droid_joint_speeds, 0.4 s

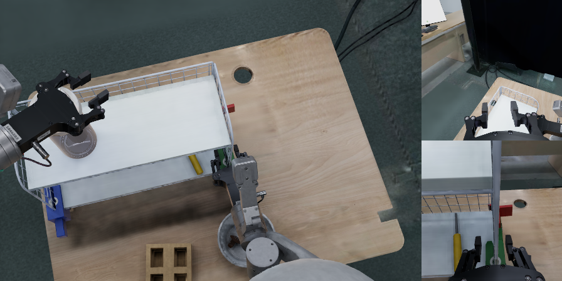R joints -14 6 -42 -102 10 12 -43, 409 -37 152, 94 0 -35, -1 -100 -1, 36. L joints -70 81 61 -108 -80 22 -37, 454 170 517, 47 -84 -28, -87 -50 0, 34. Camera 110 77 1217, 30 -8 -95, -25 -97 0

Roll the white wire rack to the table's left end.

[-0.27, 0.13, -0.14, -0.46, -0.12, 0.14, -0.15, 0.00, 0.00, 0.00, 0.00, 0.00, 0.00, 0.00, 0.00, 0.51]
